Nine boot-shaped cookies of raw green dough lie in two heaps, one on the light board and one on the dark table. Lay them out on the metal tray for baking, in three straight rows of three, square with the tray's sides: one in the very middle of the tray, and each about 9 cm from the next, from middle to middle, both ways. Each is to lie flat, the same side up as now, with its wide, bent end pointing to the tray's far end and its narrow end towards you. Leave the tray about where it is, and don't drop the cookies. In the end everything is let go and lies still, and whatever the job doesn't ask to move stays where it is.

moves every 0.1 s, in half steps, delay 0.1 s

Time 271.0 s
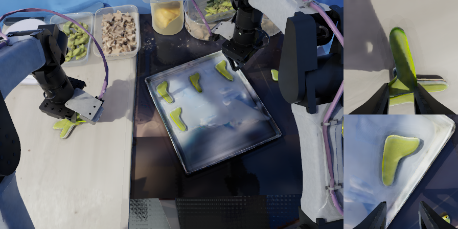C563 R540669367501600495565503576032 L433669330498600493460493409024

R539466498508476502500 L580468498513522499490
R538464502510474502500 L582470499511522498490
R538464504510474502500 L585472495511522498490
R536464501510476502500 L580472496511520498490
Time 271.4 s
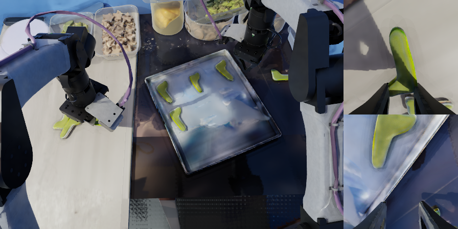C563 R547669366501600495555504584032 L447669327497600494447493416024

R538466502510474502500 L585470493511520498490
R541466500510474500500 L587470494511520498490
R536466501510474500500 L581470494511518496490
R538466502510474500500 L584472491509518496490
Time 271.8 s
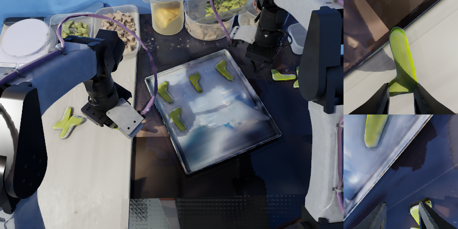C563 R552669365500600495546505589032 L459669324496600495437493423024

R540466502510474500500 L586472491509518496490
R539468500508476500500 L581470492509518496490
R541468498508474500500 L587470494509518496490
R541468498508474500500 L591470494509518496490
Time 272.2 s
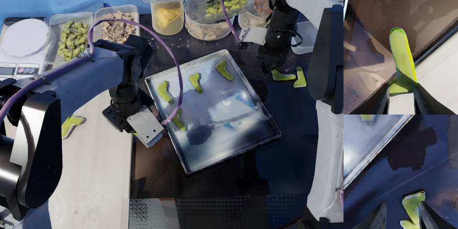C563 R558668365500600495536504593032 L470669321495600496428494431024

R539466498508474500500 L586472497509516496490
R541466498508474500500 L588478492505518497490
R541466498508474500500 L584486487502518498490
R537468498508476500500 L579490486500516500490
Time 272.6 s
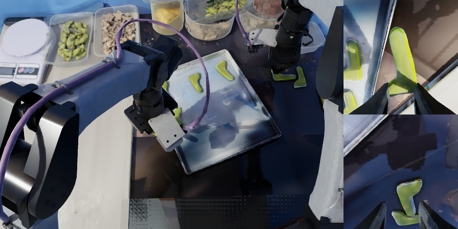C563 R565668365500600496523504597032 L485666320497600500419498441024

R527468497508482500500 L554492487500510500490
R521472498506482499500 L545494491500508500490
R518472500506482499500 L539496492500508500490
R518474500506484499500 L542498494500510500490
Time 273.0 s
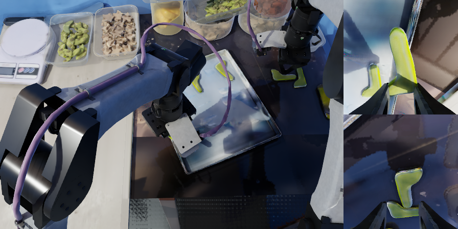C563 R568668364500600496514504599032 L492667318497600500416497446024

R519476498506486499500 L542498492500510500490
R516476499506488499500 L538496494500510500490
R513476499506492499500 L525494497500506498490
R510474500506490499500 L523494499500508498490
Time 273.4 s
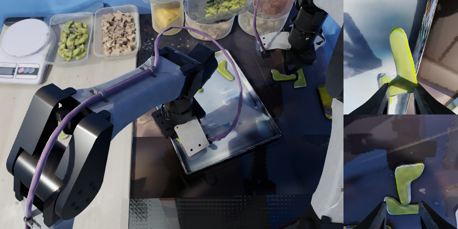C563 R570669365500600496509504600032 L496668317497600500414497449024

R511476498506488499500 L523496497500510500490
R511478498506486499500 L527500497500514498490
R511480496506486499500 L529500496500516498490
R511478498506488499500 L525498497500514498490
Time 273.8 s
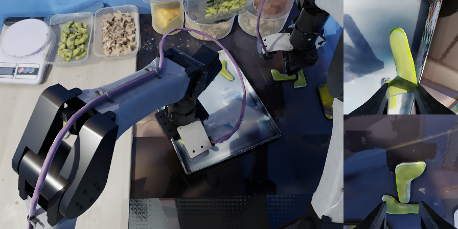C563 R571670364500600496503504600032 L497669316496600499412496453024

R508474500506492499500 L522496501502510498490
R506470501506496499500 L520492502502508498490
R504470501506498499500 L518492504503506496490
R504470501506500499500 L517490506
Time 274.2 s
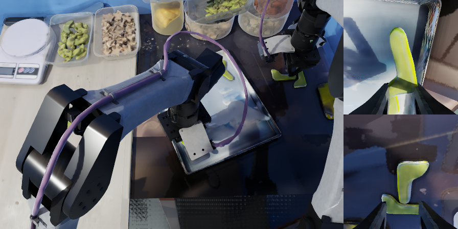C563 R572670364500600496500504600032 L498669316496600499411496455024

R504470501506500499500 L515492505
R504474501 L515492505
R502482498 L516492503
R501494496 L510494502
